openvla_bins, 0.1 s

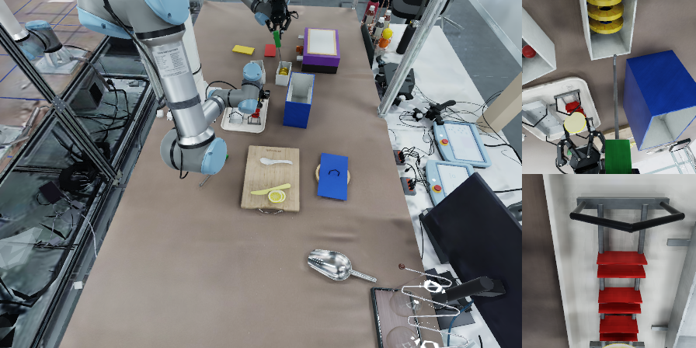R -23 -389 1391, 4 8 100, -100 -8 5, 57. L 85 -702 1370, -3 100 3, 95 4 -31, 26. Camera 994, 1 -57 -82

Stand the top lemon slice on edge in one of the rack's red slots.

128 128 129 128 128 128 49 128 128 128 128 128 128 0
